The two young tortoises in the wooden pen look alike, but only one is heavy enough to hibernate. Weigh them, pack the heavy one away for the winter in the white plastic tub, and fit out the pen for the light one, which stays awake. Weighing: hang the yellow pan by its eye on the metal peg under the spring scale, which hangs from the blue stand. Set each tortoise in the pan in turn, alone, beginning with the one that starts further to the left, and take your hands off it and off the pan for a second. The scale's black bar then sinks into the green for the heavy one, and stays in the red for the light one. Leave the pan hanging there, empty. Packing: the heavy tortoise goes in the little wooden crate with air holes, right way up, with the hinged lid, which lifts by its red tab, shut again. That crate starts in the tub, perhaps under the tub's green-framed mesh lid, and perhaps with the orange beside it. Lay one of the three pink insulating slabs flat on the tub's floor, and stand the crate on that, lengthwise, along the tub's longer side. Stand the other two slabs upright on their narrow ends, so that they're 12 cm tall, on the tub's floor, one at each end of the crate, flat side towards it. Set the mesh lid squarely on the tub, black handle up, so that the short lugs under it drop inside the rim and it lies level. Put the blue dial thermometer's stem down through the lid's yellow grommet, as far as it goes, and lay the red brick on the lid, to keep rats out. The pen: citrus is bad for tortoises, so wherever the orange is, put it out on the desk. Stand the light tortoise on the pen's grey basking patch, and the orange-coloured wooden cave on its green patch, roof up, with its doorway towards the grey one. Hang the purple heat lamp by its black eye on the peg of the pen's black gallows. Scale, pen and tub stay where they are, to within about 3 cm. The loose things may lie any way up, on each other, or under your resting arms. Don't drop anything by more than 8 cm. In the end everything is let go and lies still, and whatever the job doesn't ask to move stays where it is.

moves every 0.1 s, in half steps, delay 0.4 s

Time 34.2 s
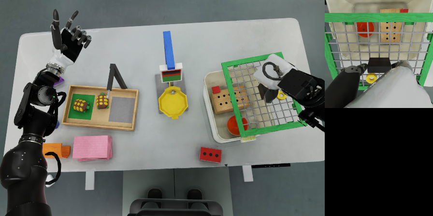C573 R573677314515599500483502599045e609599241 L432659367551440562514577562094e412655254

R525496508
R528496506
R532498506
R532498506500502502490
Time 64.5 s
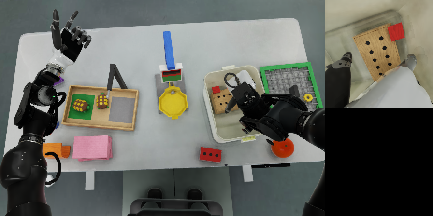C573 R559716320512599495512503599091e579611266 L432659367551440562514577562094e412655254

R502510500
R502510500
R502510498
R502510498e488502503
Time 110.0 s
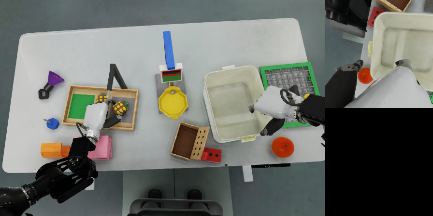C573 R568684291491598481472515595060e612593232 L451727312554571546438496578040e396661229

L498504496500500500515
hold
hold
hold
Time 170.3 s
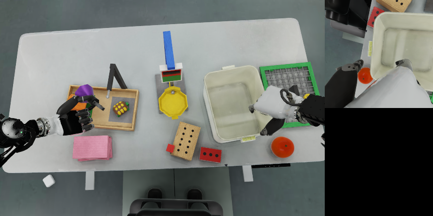C573 R568684291491598481472516595060e612593232 L439692310568511573529587460027e385619232

L517496483486482467490
L517498485486482469490
L517498487486482469490
L517498487486482467490
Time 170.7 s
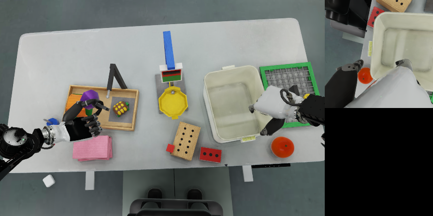C573 R568684291491598481472516595060e612593232 L443691307560504580553574457027e384620231

L517498487486482467490
L519498491486482467490
L519498493486484467490
L518498495486484467490
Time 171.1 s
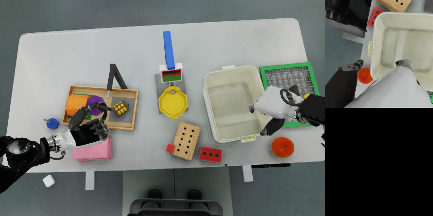C573 R568684291491598481472516595060e612593232 L446690304549499587573555460027e383623230

L516500497486482469490
L516498503486484469490
L516498507488484467490
L512498507494490479490
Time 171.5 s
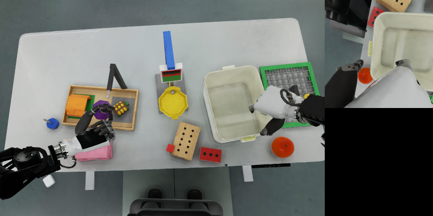C573 R568684291491598481472516595060e612593232 L449689303536497593589532467027e384627231

L508500507493494485490
L505496512493492483490
L507496515493490481490
L505498510497494488490e501520492
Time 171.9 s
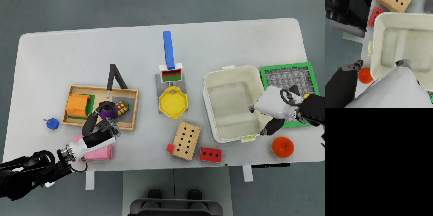C573 R568684291491598481472516595060e612593232 L452689304525499597596511475027e384631231

L504498504e499514490
hold
hold
hold
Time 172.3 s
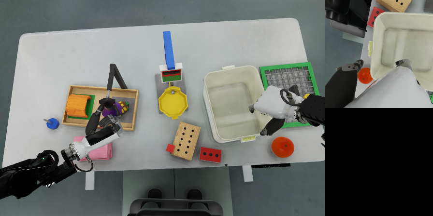C573 R568684291491598481472516595060e612593232 L453688306520500598598500480027e385634232

hold
L501498508502502496490
L501498514503502492490
L501502516503502492490
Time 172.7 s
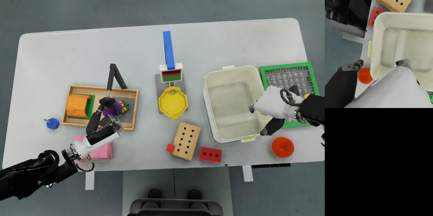C573 R568684291491598481472516595060e612593232 L453689306520500598598499480027e385636231

L503502516503502492490
L503502520
L503500520e504520496
L503498520e501518492
L499502512
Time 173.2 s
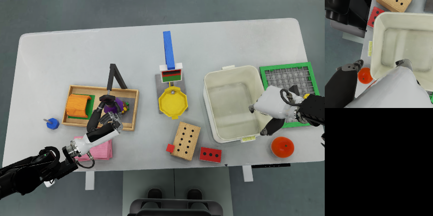C573 R568684291491598481472516595060e612593232 L453689309521497598598495478027e386638232

L500508504
L500512502
L502516502
L502514500
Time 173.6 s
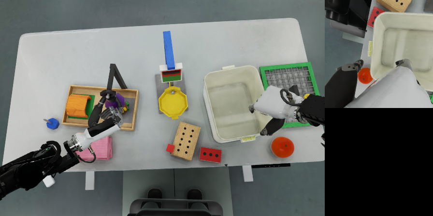C573 R568684291491598481472516595060e612593232 L454689313521497598597494478027e387641232

L500508498500500500530e501516490
L500504498500500500530e499512488
L498504500498500500519
hold
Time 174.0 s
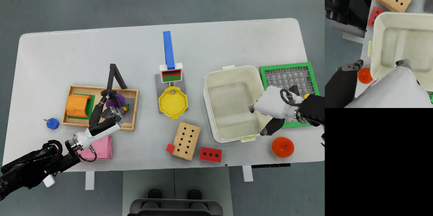C573 R568684291491598481472516595060e612593232 L454691313521496598598494479027e387643232

hold
hold
hold
hold
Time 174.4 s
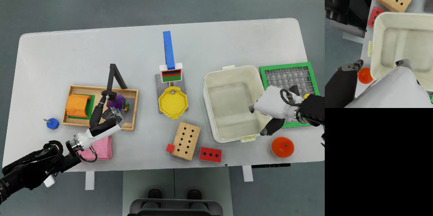C573 R568684291491598481472516595060e612593232 L454692313522497598597494478049e387644231

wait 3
L494500473
L490498449502500500500
L488502443509502515510
L489502453516506525510
L489500463520508530514
L488500467522508530511e490486477
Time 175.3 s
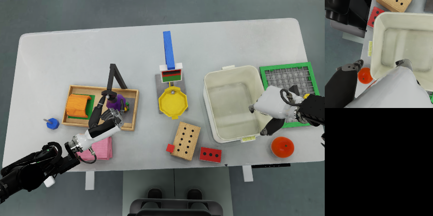C573 R568684291491598481472516595060e612593232 L453691309522495598597494478049e386642230

L490500471522508530514e492488479
L490500475522508528510
L492500477522510528514
L492502479522510530511
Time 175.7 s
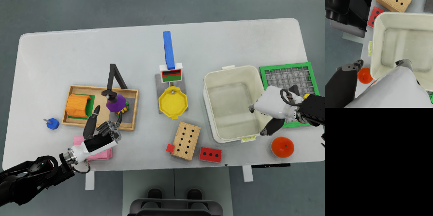C573 R568684291491598481472516595060e612593232 L451690301529486595595518473066e383639226

L491500485522512528514
L491500487522512528510
L489500491524512528506
L489500491524514528500
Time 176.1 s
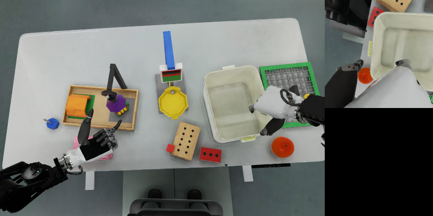C573 R568684291491598481472516595060e612593232 L449690296540478589586542472082e382636223

L484500493522514528500
L484500495522514528500
L482498497522516528500
L480498495522516528500
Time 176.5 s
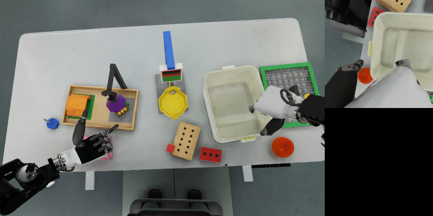C573 R568684291491598481472516595060e612593232 L448690294553473580573563473091e381633223

L476498494522516528500
L476496496522516526500
L474494498522516526500
L472494496522518528500
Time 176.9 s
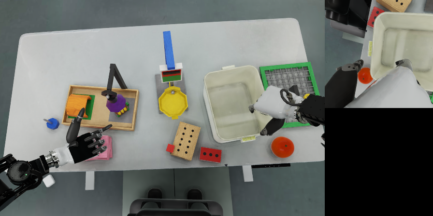C573 R568684291491598481472516595060e612593232 L445690292568473568555580477091e381630222

L470494496524518528500
L470492498524516526500
L472494496522516526500
L470494496522518526500
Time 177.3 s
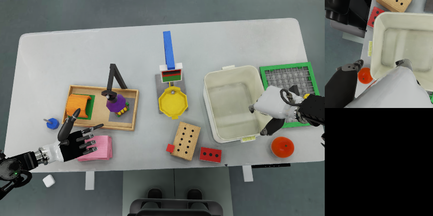C573 R568684291491598481472516595060e612593232 L440689291581478554535592484091e381627221

L470492496522518526500
L470492496522518526500
L472494494524518526500
L472494496524518526500
